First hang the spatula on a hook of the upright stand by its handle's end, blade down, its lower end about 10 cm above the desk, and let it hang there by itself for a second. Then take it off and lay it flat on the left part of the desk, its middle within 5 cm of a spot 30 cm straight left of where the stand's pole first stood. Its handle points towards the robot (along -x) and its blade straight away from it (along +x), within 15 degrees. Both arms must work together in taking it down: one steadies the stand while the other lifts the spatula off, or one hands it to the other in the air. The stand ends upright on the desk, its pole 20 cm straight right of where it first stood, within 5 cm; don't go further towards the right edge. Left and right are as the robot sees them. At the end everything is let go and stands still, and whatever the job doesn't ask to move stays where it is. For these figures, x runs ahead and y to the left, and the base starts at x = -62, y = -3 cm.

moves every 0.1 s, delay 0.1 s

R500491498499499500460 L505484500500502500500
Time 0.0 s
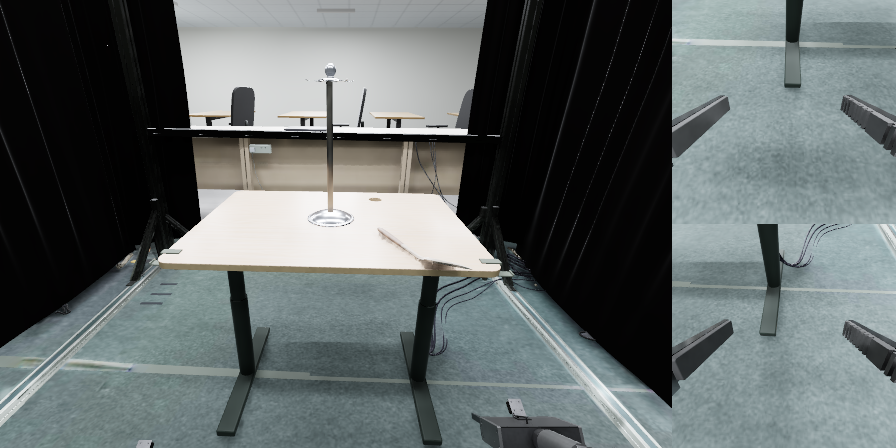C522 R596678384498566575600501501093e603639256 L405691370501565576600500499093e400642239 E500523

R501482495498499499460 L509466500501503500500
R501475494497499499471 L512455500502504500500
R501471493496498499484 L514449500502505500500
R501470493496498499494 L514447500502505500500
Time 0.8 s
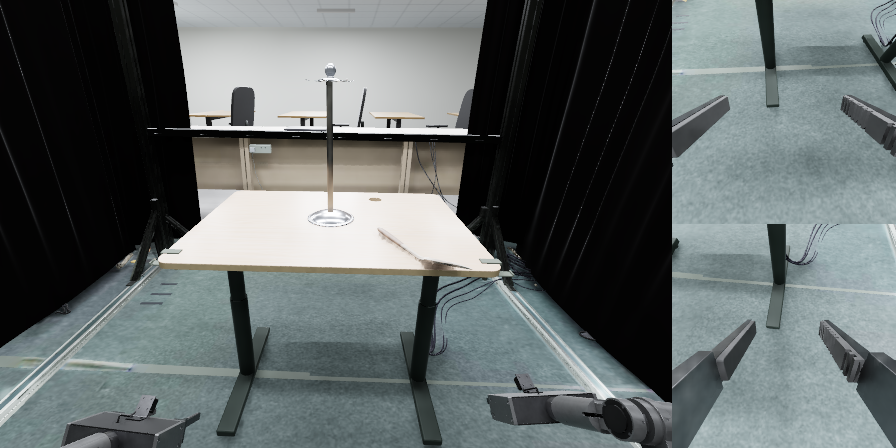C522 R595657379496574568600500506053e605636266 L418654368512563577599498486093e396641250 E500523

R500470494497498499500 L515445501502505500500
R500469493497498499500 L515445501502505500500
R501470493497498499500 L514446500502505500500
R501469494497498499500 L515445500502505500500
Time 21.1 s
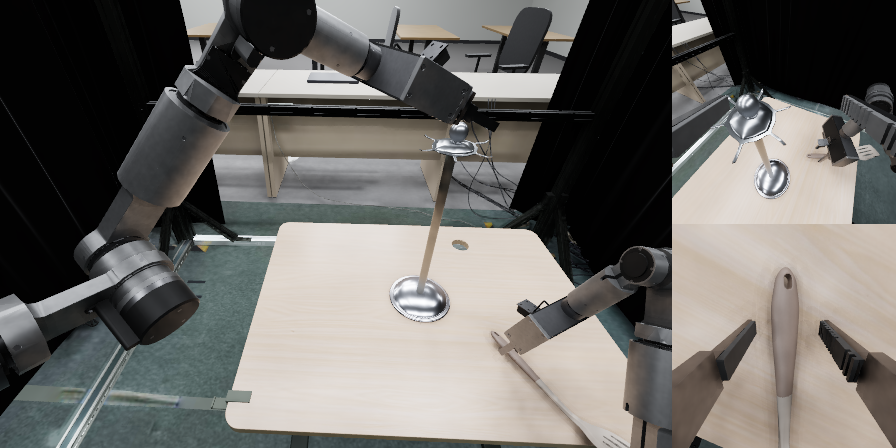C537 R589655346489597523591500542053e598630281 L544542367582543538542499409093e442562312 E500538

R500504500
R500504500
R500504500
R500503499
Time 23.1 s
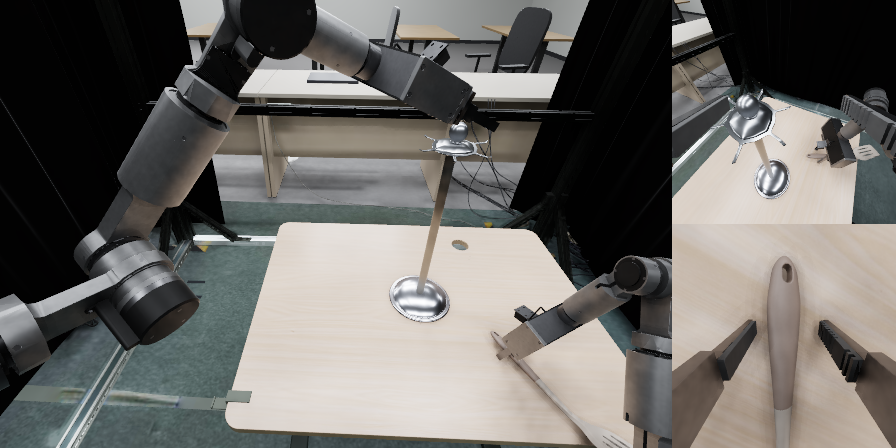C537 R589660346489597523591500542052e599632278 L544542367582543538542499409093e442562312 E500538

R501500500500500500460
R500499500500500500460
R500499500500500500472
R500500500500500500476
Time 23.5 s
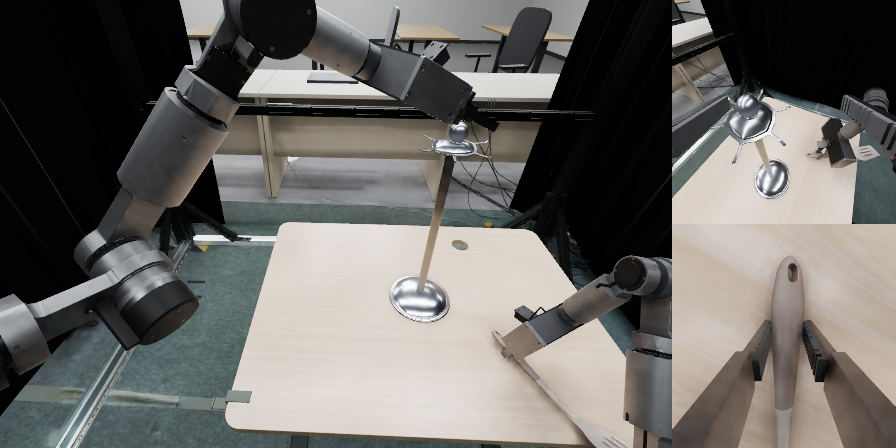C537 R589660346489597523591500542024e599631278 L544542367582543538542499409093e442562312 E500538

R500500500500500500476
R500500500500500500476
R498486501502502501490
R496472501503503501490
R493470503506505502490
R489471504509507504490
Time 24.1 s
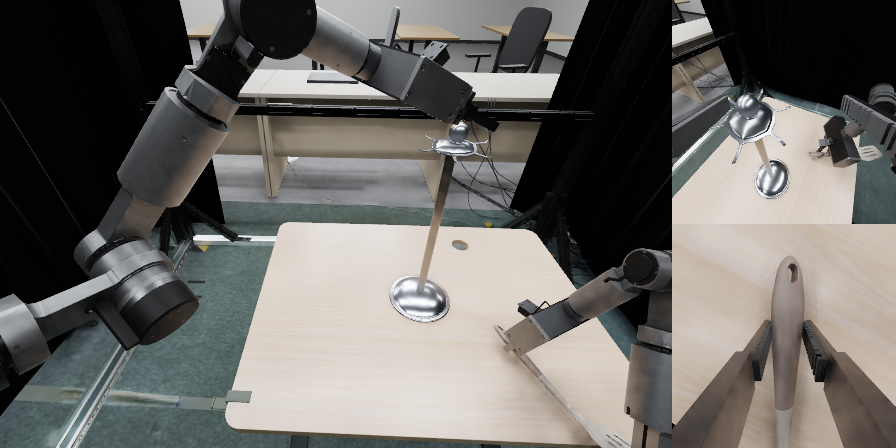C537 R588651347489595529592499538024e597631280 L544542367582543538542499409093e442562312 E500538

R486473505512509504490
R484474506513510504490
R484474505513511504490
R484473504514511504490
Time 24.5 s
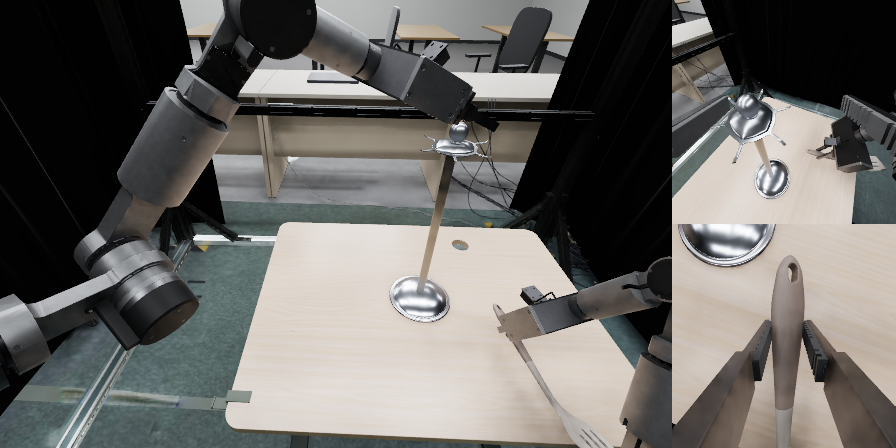C537 R581639349489587548597499523024e590632278 L544542367582543538542499409093e442562312 E500538

R483474504514510503490
R483474504514510503490
R483473504514511502490
R483473504514511501490
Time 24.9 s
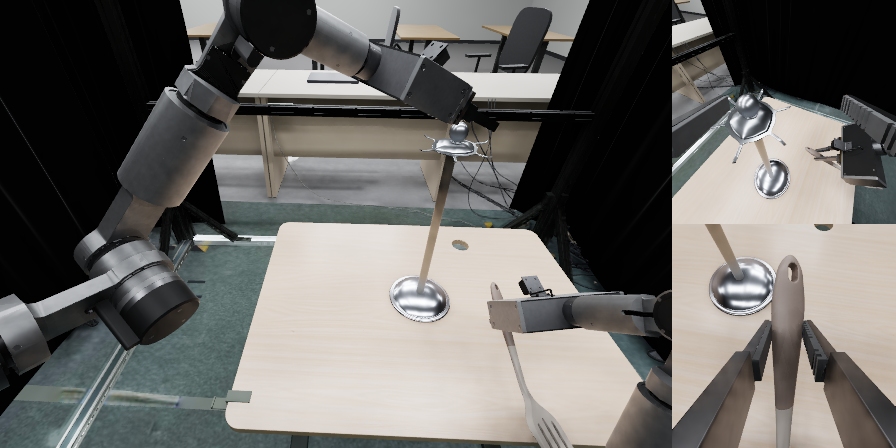C537 R574627351496574567600500506024e582634274 L544542367582543538542499409093e442562312 E500538

R483473504515510500490
R484474504515511500490
R484474504514511499490
R484473503514510498490
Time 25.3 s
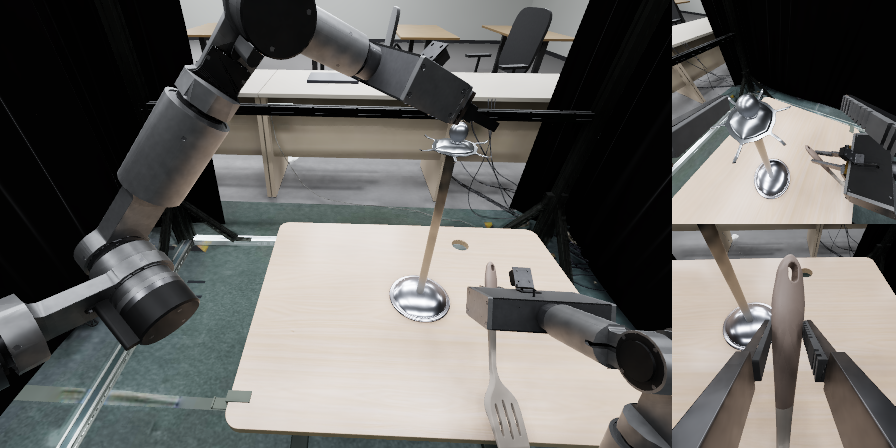C537 R568616353509557582599500489024e574635268 L544542367582543538542499409093e442562312 E500538

R484472504514510498490
R484473504514511498490
R484473504514511497490
R484472505514511495490
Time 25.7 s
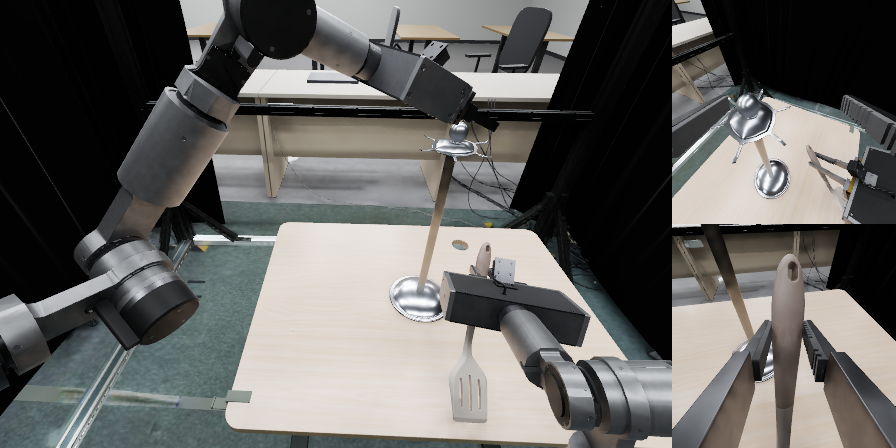C537 R561604355525538589596501472024e568635266 L544542367582543538542499409093e442562312 E500538

R484472505514511495490
R485472505514510495490
R485471506513510494490
R485471506513511493490
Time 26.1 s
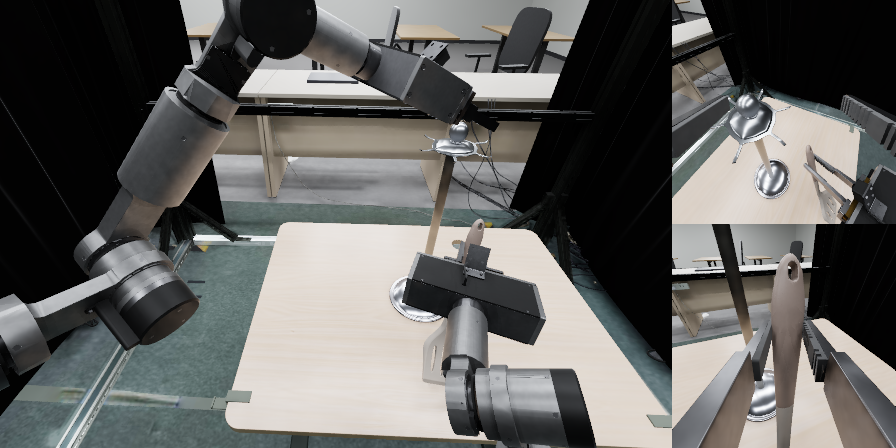C537 R554592357543517589590500457024e562632269 L544542367582543538542499409093e442562312 E500538

R485471506513511493490
R485471507513511493490
R486471508513511492490
R486471508512510491490
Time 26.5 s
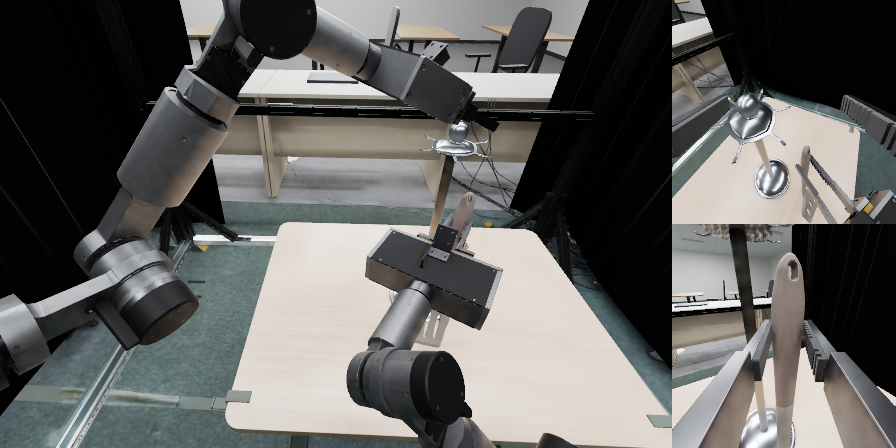C537 R548580361558494581581501442024e555625276 L544542367582543538542499409093e442562312 E500538

R488476507510509493490
R489478506509508494490
R492484504506506495490
R495490503503503497490
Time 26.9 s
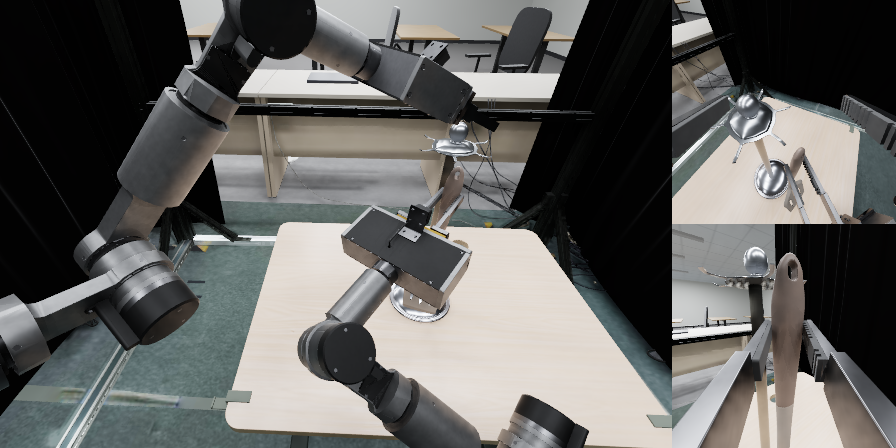C537 R544572363565479573575501433024e551619282 L544542367582543538542499409093e442562312 E500538

R497495501
hold
hold
hold
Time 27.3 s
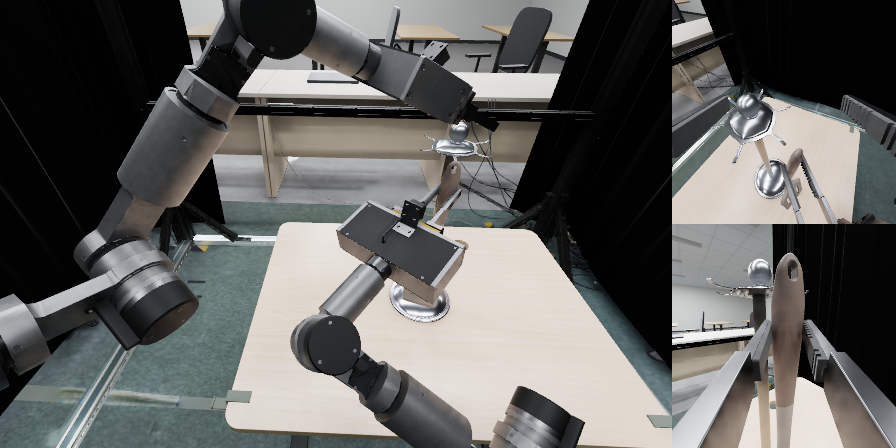C537 R543571364566476571573501432024e550617283 L544542367582543538542499409093e442562312 E500538

R501499502500502500490
R502498503499503500490
R501498503
R501499504499502500490
R501499504499503499490
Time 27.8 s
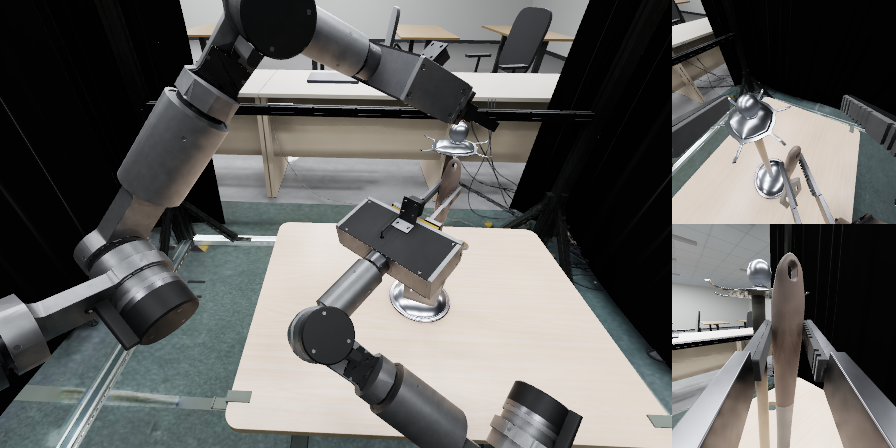C537 R544570365569477569571500429024e548615284 L544542367582543538542499409093e442562312 E500538

R501498502
hold
hold
hold
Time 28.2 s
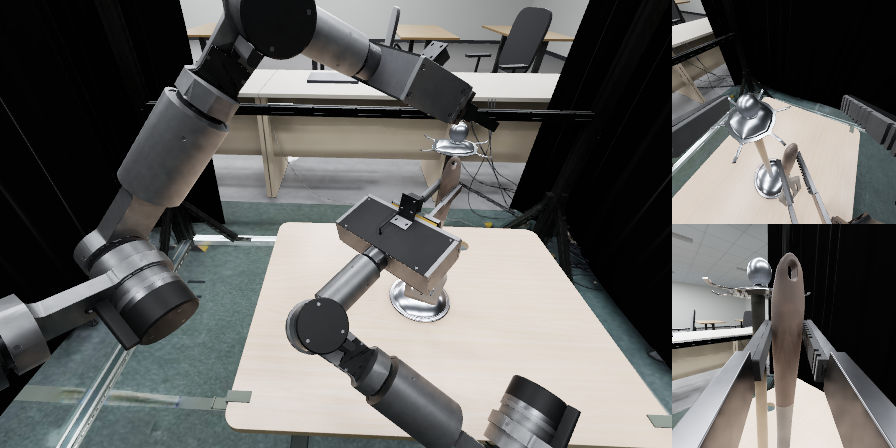C537 R544570365569477568570499428024e547613285 L544542367582543538542499409093e442562312 E500538

hold
R501501500498505502490
R501503500497509503490
R499500500499505502490
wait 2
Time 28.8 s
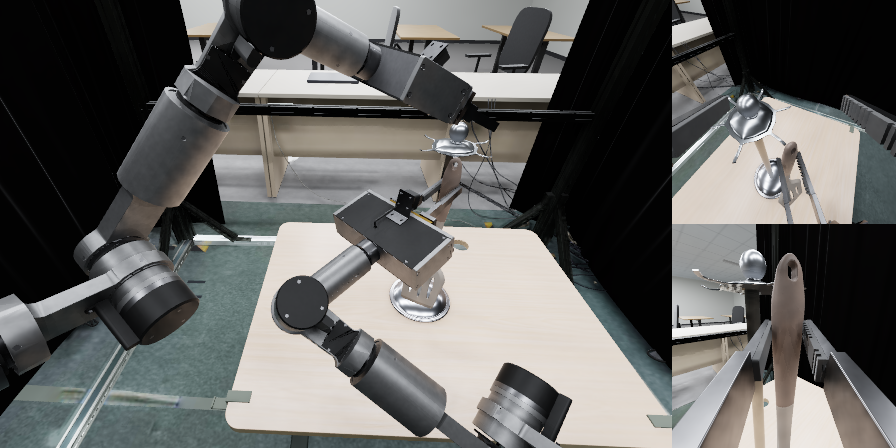C537 R544570366575480563564499423024e544609286 L544542367582543538542499409093e442562312 E500538

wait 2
R499499500499496501490
R498499500499492501490
R498500500500495501490
hold
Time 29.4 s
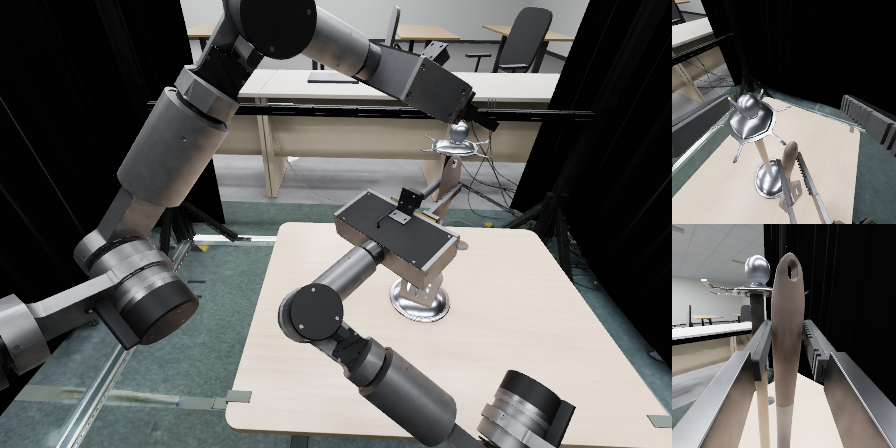C537 R544570365571482568569500427024e545611286 L544542367582543538542499409093e442562312 E500538

hold
hold
R500499500500505499490
R501498499500511499490
R500497499500507500490
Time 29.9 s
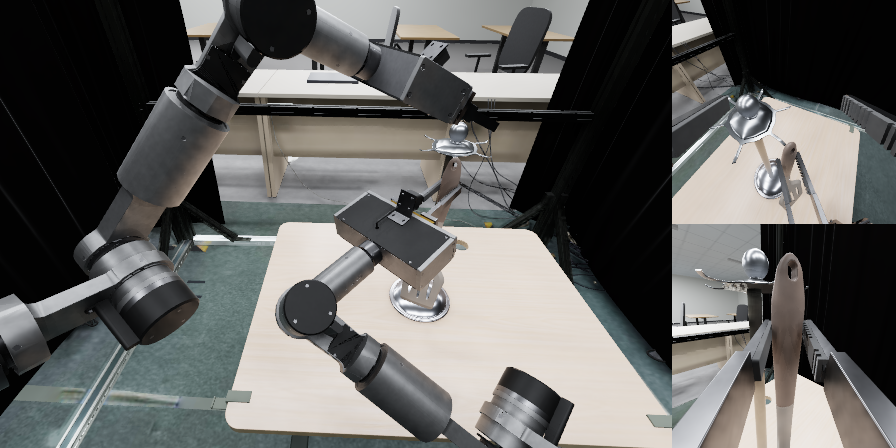C537 R544570366577481562563499422024e544609286 L544542367582543538542499409093e442562312 E500538

R499497500
hold
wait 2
R499501500500494500490
R499502500500489500490
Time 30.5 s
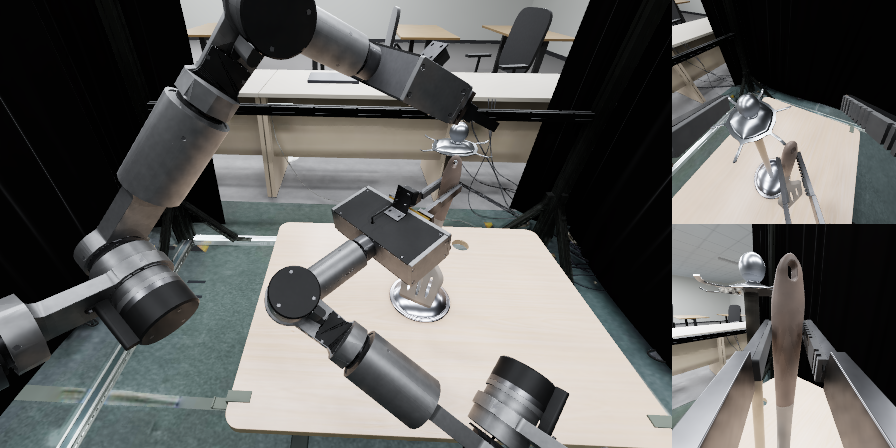C537 R544569365576481562563500423024e542607287 L544542367582543538542499409093e442562312 E500538

R501503500500494500490
hold
hold
hold
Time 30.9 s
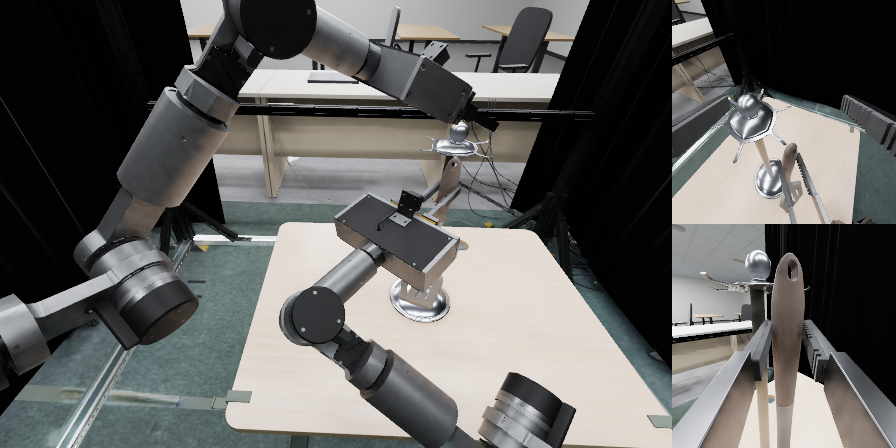C537 R544571365571482568569500427024e546612285 L544542367582543538542499409093e442562312 E500538

R501499502501499499490
R502498505502499497490
R503498505502499497490
R503499504
R502500504
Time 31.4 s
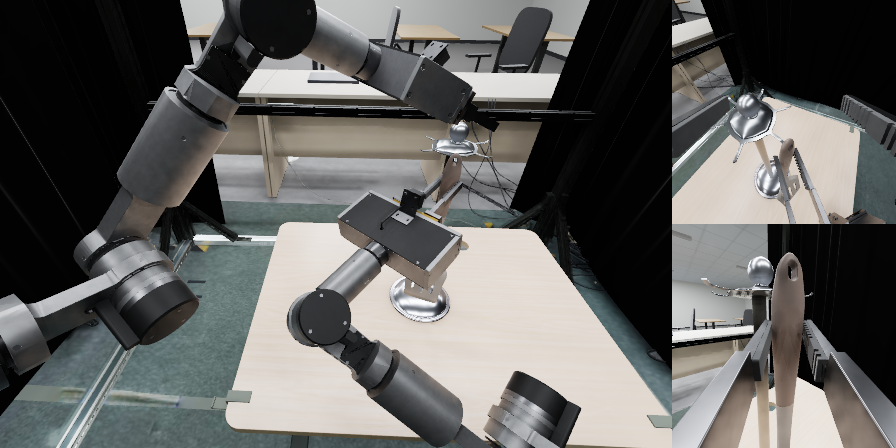C537 R545569367570478568570499428024e548613286 L544542367582543538542499409093e442562312 E500538

R501501504
R501501504
R502500504e497501496
R502500504e497501496
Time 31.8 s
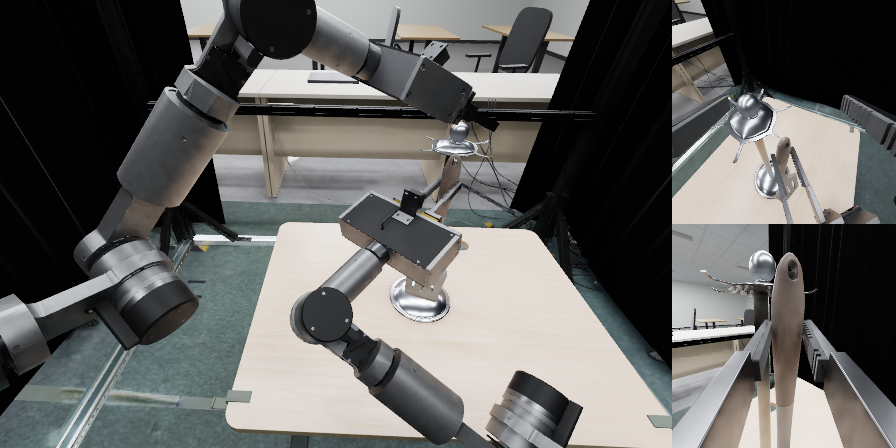C537 R546570369570477568570499428024e548613286 L544542367582543538542499409093e442562312 E500538

R501501503
R501501503
R501500504
R501500504
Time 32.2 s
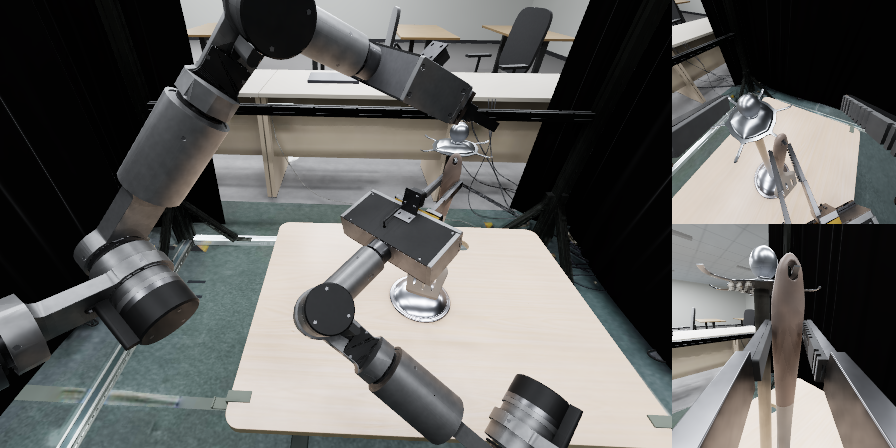C537 R546570370570477568570499429024e548613286 L544542367582543538542499409093e442562312 E500538

R501500503
R501501501
R500502501
hold
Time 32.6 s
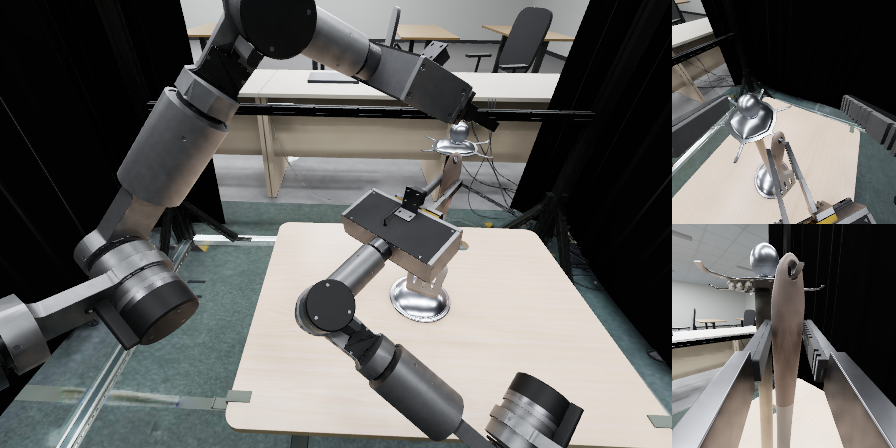C537 R546571371569478568570499429024e548613286 L544542367582543538542499409093e442562312 E500538

hold
hold
hold
R500500500500500500520 L500499500500500500460
